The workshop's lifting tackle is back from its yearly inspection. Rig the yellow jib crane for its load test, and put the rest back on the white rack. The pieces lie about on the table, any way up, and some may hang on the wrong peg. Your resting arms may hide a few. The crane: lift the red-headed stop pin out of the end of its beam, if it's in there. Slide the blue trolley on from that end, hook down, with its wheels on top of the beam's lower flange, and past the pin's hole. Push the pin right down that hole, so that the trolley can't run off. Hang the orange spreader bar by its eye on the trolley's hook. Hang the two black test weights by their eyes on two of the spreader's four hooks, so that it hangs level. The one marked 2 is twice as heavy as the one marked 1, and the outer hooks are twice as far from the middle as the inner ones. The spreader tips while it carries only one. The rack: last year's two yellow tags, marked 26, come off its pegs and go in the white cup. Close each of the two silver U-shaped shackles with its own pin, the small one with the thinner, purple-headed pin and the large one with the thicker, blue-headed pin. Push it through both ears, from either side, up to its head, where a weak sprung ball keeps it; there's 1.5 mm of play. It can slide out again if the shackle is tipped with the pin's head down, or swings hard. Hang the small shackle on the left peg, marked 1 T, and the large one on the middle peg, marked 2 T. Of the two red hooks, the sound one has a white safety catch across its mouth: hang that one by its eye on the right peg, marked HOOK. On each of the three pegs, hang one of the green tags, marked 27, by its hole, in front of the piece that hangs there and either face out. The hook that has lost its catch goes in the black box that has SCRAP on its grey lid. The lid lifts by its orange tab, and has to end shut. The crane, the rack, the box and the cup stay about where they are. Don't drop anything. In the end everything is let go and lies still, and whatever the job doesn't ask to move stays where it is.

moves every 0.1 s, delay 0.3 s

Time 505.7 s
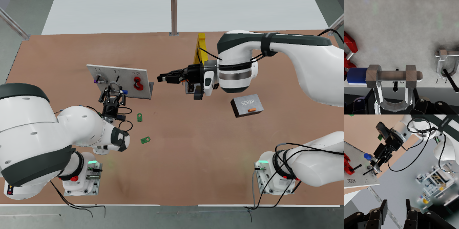C569 R489637341403524506480435426034e626564268 L425684362513482598401499513060e426579269

L499498499
L499498499
L499498499
L499498499
L499499499
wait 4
L500501502
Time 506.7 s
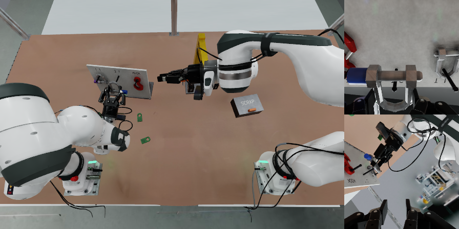C569 R489637341403524506480435426034e626564268 L425683362513482598401500513060e426579269

L501502505
L501504509
L501505514
L501507518
L502509521
L503511523
L504513524498503502490
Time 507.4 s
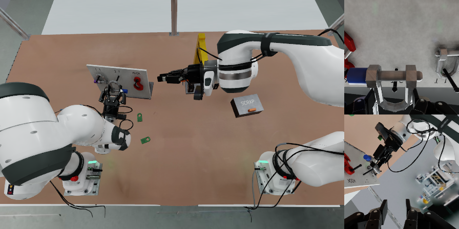C569 R489637341403524506480435426034e626564268 L425683364511481598401501511060e426580270

L505514524498503502490
L504514523498503502490e517515505
L504513519498503502490
L505515516498503502490
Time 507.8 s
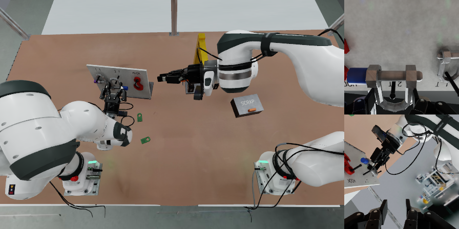C569 R489637341403524505480435426034e626564268 L425683368510481598401502510060e427581271

L506516513498504502490
L506516511498504502490
L504518510498504502490
L503519509498503502490
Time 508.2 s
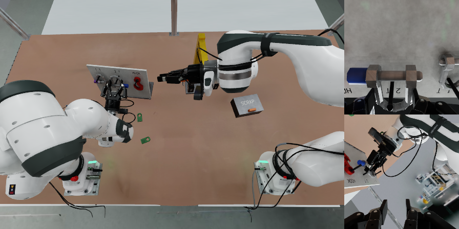C569 R489637340403524505480435426034e626564268 L425684372509480598400502509060e429583273

L503517507498503502490
L503517506498503502490
L503516505498503502490
L503514505498502502490
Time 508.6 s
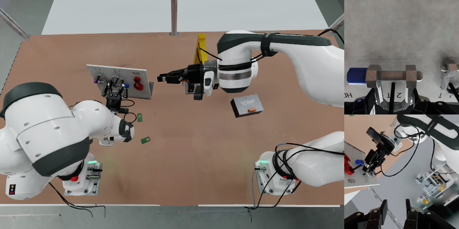C569 R489637340403524505480435426034e626564268 L426686373510480598401502510060e432585273

L502512505498502502490
L502511505498502501490
L501510504
L501510504
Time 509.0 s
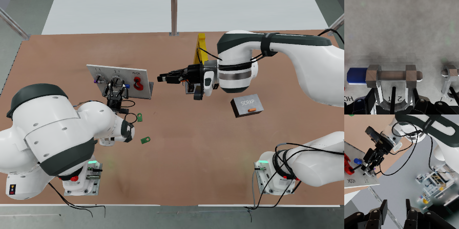C569 R489637340403524505480435426034e626564268 L426688373511480597401501511060e434587273

L501510504498502502490
L502510504498502502490
L502510504498502502490
L502510504498502502490
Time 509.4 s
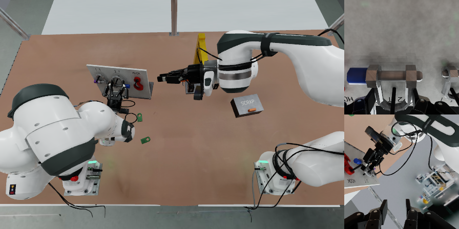C569 R489637340403524505480435426034e626564268 L426688373511481598401501511060e434587273

L502510504498502502490
L502510504498502502490
L502509504
L502507503
L501504503
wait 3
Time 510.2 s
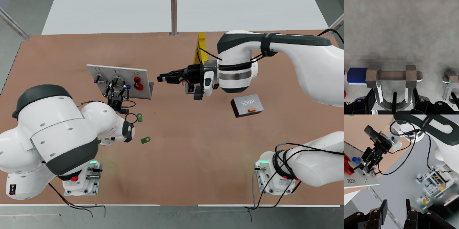C569 R489637340403524505480435426034e626564268 L427690374512482598401500512060e436589273

hold
L500500500499500500514
L500500499499500500511
L500500499499500500511
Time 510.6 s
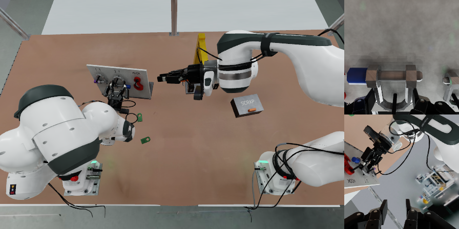C569 R489637340403524505480435426034e626564268 L427690374512482598401500512060e436589274

L499500499500500500508
hold
hold
hold
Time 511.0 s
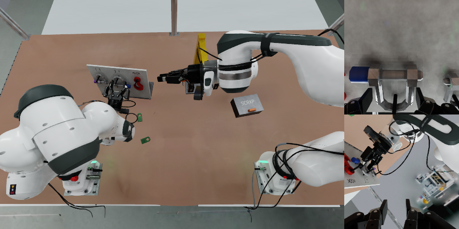C569 R489637340403524505480435426034e626564268 L427691375513482598401500513072e436589274

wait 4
L498500489
L497502482
L496503475
L496501475
L497499475
L497497478
L497496480
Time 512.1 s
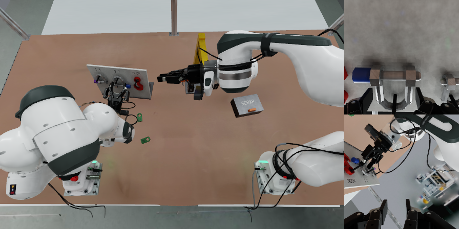C569 R489637340403524506480435426034e626564268 L426692372512484598401500513071e436590273

L497496481
L497496483
L497496483
L497496482
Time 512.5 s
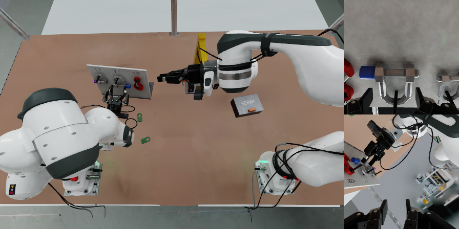C569 R489637340403524506480435426034e626564268 L426693368513484598401500513071e437590271

L497496484
L498495486
L498494489e502501488
L498494491
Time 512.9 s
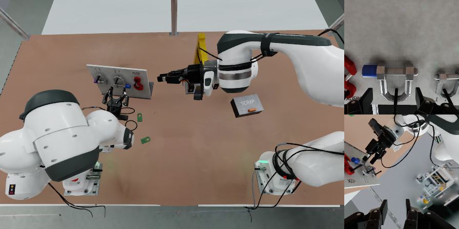C569 R489637340403524506480435426034e626564268 L426694365512484598401500513071e437590270

L497494491
L497494492
L496494493
L496494493
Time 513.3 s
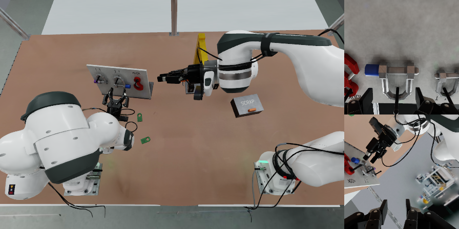C569 R489637340403524506480435426034e626564268 L426694364513484598401500513071e438591269

L496494494
L496494494
L496494494
L496494494
L496494494
L497495494
L498496495
L499497497
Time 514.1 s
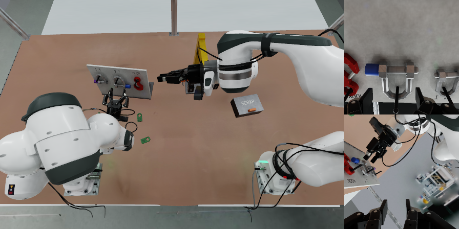C569 R489637340403524506480435426034e626564268 L425693363512483598401500512071e438591268

L499498499
L499498500
L499498500
L499498500
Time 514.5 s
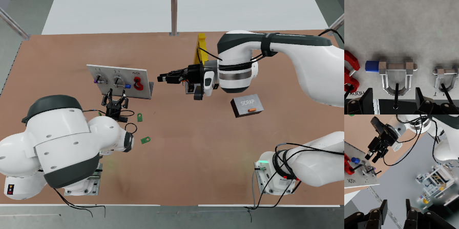C569 R489637340403524506480435426034e626564268 L425693362513482598401500513071e438591267

L499498500
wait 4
L505502496496499500487
L510505492492499500487
L521508485484498499487
L530510480478497500500
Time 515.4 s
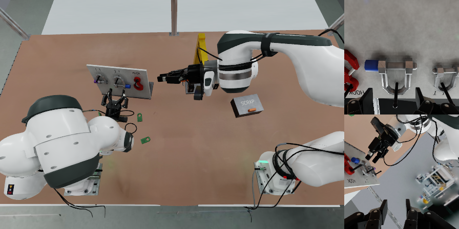C569 R489637340403524506480435426034e626564268 L425692362513482598401500513071e438590267

L537506478474496500500
L540501478472496499500
L539496481471496499500
L538494483471497499500
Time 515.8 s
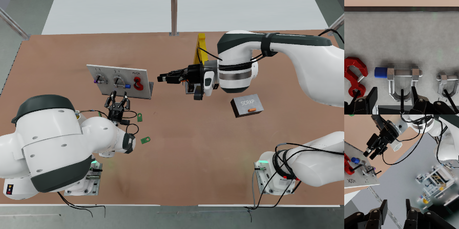C569 R489637340403524506480435426034e626564268 L431698358510496599401501510058e430584266

L536493486471498499500
L534493489472498499500
L532493493473497499500
L533492496473497500500
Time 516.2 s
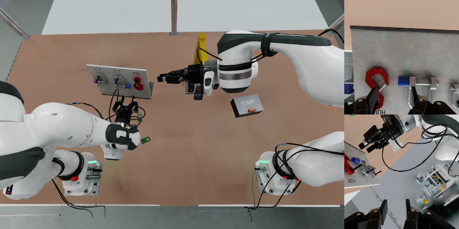C569 R489637340403524506480435426034e626564268 L441700353506520598400503506058e412571267

L533493498474497500500
L533492499474498499500
L530493499475499499500
L528494499475499499500
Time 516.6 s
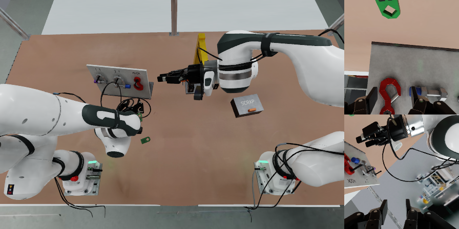C569 R489637340403524506480435426034e626564268 L450702347501549587400504499058e395565271

L523496497475499499500
L521498495475500498500
L515502492476501498500
L510505489476501497500
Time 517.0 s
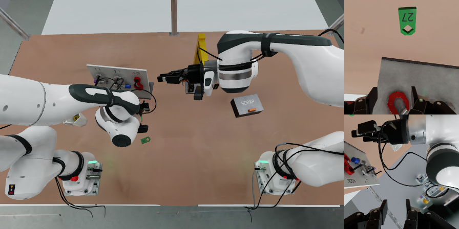C569 R489637340403524506480435426034e626564268 L456704344497571570400503493058e390564272

L502511484477501497500
L497514482479501497500
L495514484484502498500
L494513486488502498500
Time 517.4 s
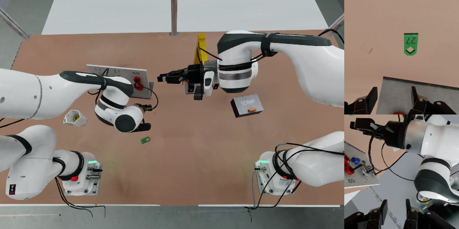C569 R489637340403524506480435426034e626564268 L457707339495585552401501489058e389564273

L496511489491502498500
L497509492492503498500
L499508495494503498500
L502504501496503497500
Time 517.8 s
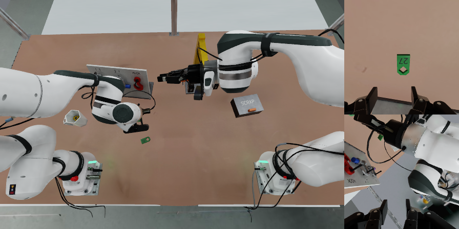C569 R489637340403524506480435426034e626564268 L454713331494594535401499486058e388564274

L503503503497503497500
L503502503497504498500
L502502503497504498500
L502503503497504498500
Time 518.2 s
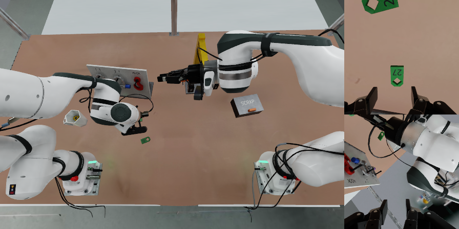C569 R489637340403524506480435426034e626564268 L451716327494595530401499485058e389565274

L504501504498503497500
L504501505498503497500
L504501505498503497500
L505500506499504498500
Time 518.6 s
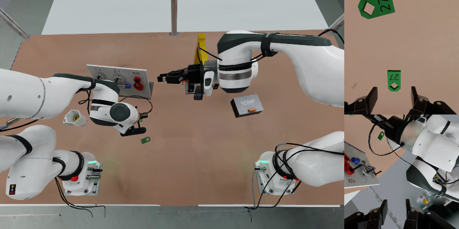C569 R489637340403524506480435426034e626564268 L450718325494596527401498485058e389565274

L506499508500504498500
L507498509500504498500
L507497509500504497500
L508497509500504497500
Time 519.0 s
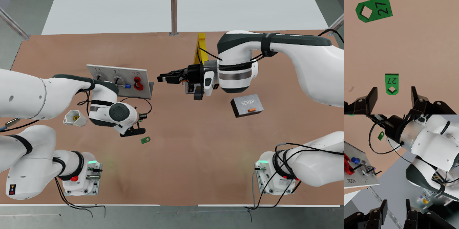C569 R489637340403524506480435426034e626564268 L449719325494596526401498484058e389565274

L508497509500504497500
L507497509500504498500
L507497510500504498500
L507497510500504498500
L507497510500504498500
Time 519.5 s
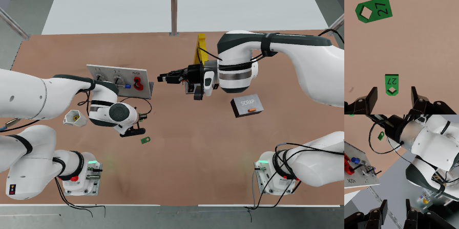C569 R489637340403524506480435426034e626564268 L449719324494596526401498484058e389565274

L507497510500504498500
L507496510500504497500
L507496510500504497500
L507496510500504497500
L507496509500504498500
L507497509500504498500
L507497509500504498500
L506503511500503498500
L506509513500503498500
L506516516500503498500
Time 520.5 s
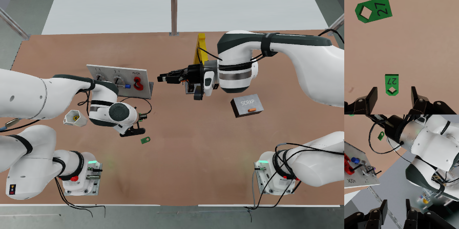C569 R489637340403524506480435426034e626564268 L449719324494597525401498485058e390565274

L506519517500504498500
L506519519501504499500
L508514519501504499500
L510510520502504499500
L511507519502504498500
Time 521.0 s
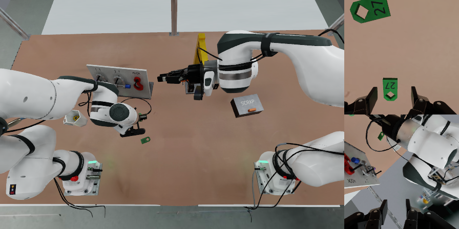C569 R489637340403524506480435426034e626564268 L448724325494597524401498485058e396566275

L511506518501503498500
L511504517501503497500
L511504516501503497500
L511504516501504497500
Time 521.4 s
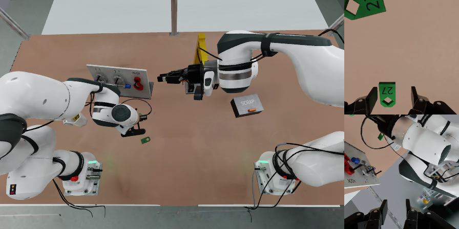C569 R489637340403524506480435426034e626564268 L448728326494597524401497485058e403568275

L511503515501504498500
L511502515501504498500
L512501514501504498500
L512499513501504498500
